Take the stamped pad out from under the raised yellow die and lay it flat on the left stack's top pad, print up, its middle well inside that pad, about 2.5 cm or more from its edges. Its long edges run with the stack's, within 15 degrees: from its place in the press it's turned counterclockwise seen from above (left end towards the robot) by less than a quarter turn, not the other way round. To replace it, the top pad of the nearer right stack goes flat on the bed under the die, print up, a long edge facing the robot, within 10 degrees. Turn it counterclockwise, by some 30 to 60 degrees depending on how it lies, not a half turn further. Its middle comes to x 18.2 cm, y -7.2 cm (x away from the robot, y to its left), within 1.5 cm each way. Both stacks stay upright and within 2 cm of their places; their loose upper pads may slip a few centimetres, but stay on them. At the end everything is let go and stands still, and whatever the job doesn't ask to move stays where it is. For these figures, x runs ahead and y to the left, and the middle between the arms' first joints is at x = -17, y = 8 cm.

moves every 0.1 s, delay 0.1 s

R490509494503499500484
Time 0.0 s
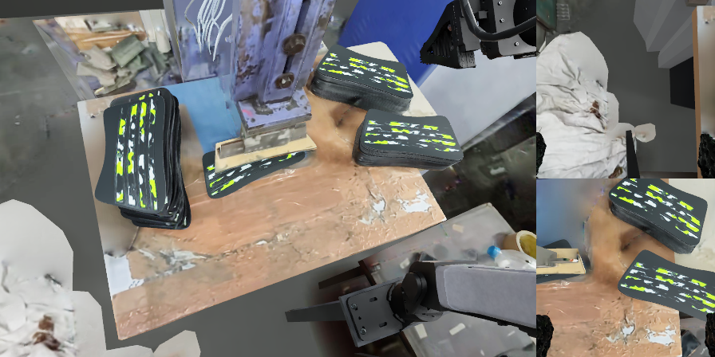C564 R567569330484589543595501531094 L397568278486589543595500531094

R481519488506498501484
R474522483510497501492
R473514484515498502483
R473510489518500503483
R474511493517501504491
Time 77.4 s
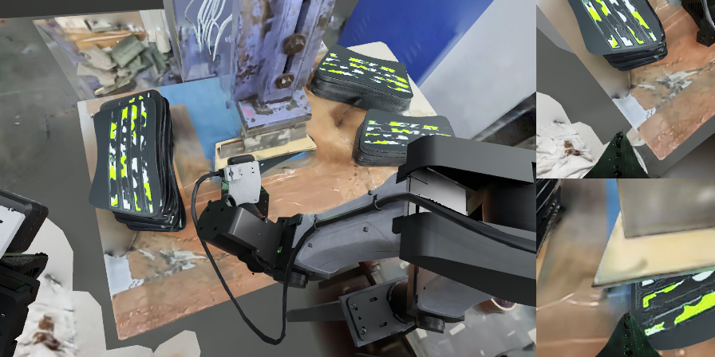C564 R497643311465554576593514533000 L452595266517583553594501467000

hold
R504501501
R506501503
R509501504501499499500
R510501506501498500500
R512501507501497500500
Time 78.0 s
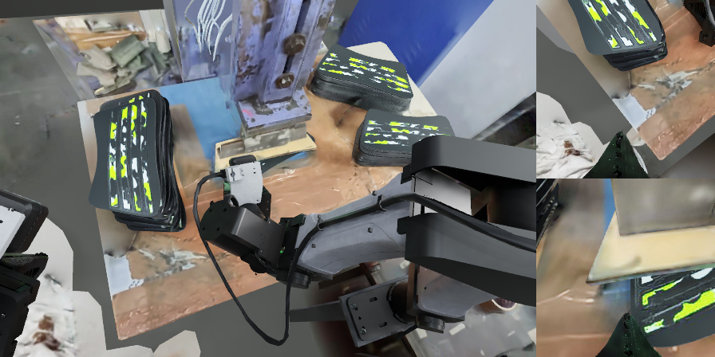C564 R499643311464554576593512535000 L452595266517583553594501467000

R512500507501496501500
R512501507501495501500
R511500507501495501500
R506499506501497501500
R506500506501497501500
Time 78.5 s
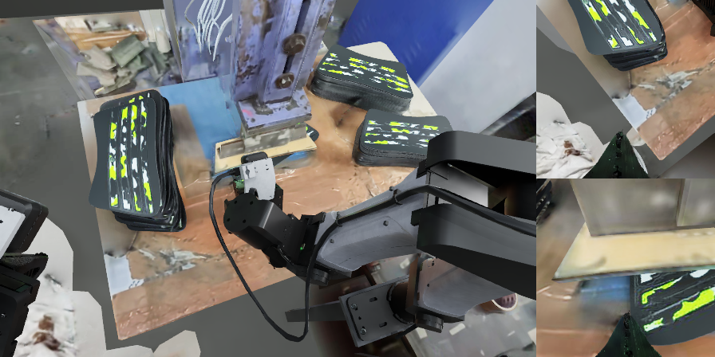C564 R503643312460554574591513540000 L452595266517583553594501467000

R508501506501497500500
R509501506
R510500507502498501500
R511500507502498501500
R511500507502498500500
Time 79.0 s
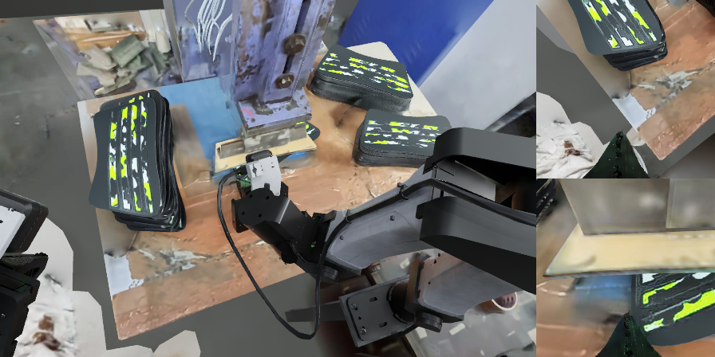C564 R504643312455553571588515545000 L452595266517583553594501467000

R509500506
R506500505
R505500505
R505500505
R506500506501503500500
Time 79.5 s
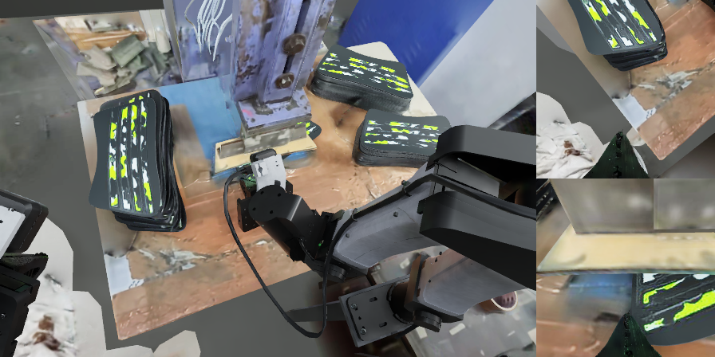C564 R505643313453553570587514548000 L452595266517583553594501467000

R506500506501503500500
R506500506501503500500
R506500505501503500500
R506500505501503500500
R506500506501503500500
R506500506501503500500
R506500506501503500500
R507501505502503499500
R510501506502502499500
R513500507
R515500508501500500500
R517500509
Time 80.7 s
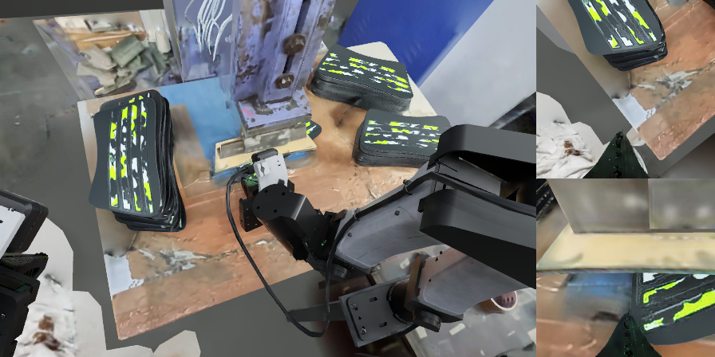C564 R507643313451553569586515549000 L452595266517583553594501467000

R513500507
R508500506
R501498500
R497497495
R498490488
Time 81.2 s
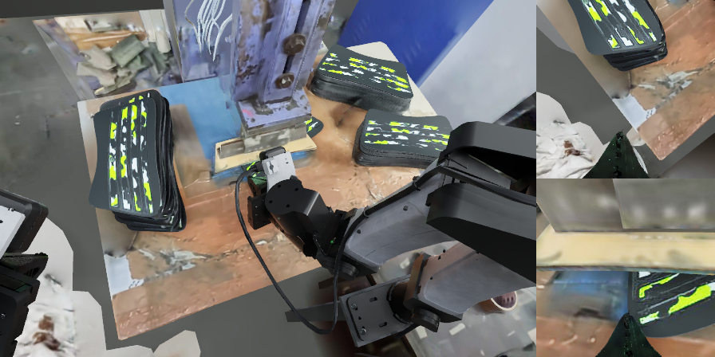C564 R509643314451553569586514550000 L452595266517583553594501467000

R497483484
R501472483497502497500
R505462485494504495500
R508452488491505492500
R504443490490506492500
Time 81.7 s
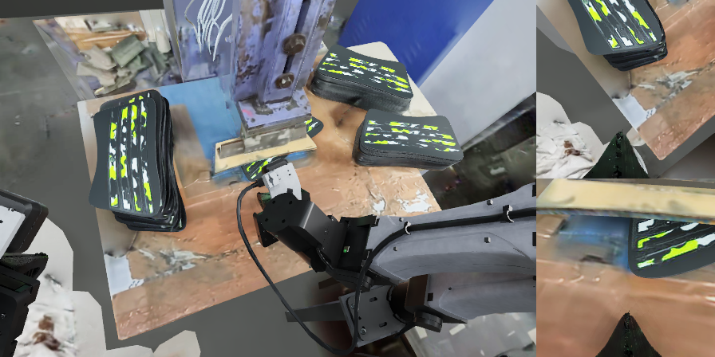C564 R515639304461568562586504551000 L452595266517583553594501467000

R509445493489505491500
R517451494487505490500
R525460502489505496500
R527462511492505503500
R526462517496504509500
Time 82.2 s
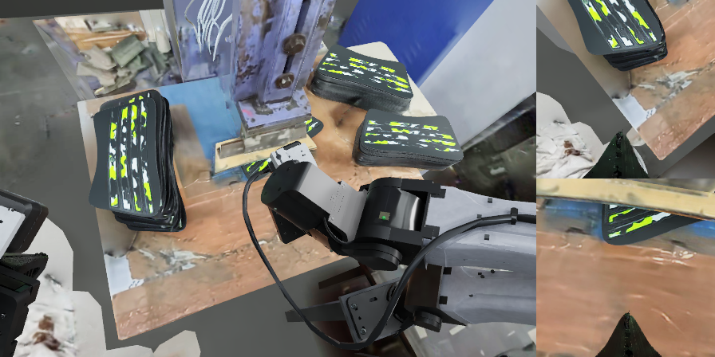C564 R528628300480586547589495545000 L452595266517583553594501467000

R506464517501500512500
R502464521503498513500
R504463526503498513500
R510459532504500515500
R499458530508498515500
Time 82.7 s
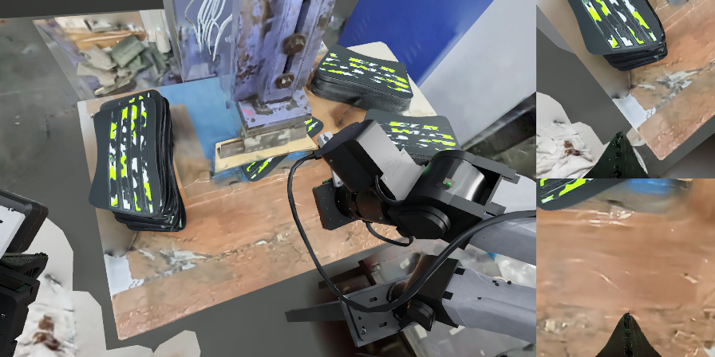C564 R544626302484592535592501538000 L452595266517583553594501467000

R498457532509495514500
R503456535509495514500
R513454541510497513500
R503457538513496512500
R502460540512494510500
